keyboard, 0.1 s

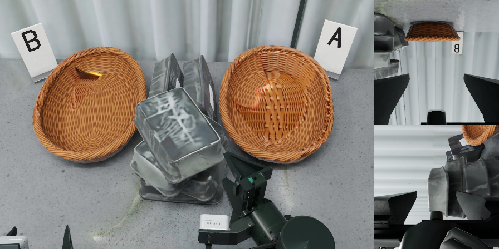R 53 530 339, -46 0 89, 1 100 0, 76. L -254 576 255, -3 13 99, -100 0 -3, 84. Camera 699, -2 77 64, 100 3 0

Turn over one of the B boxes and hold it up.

R> a2 f2 w2 x1
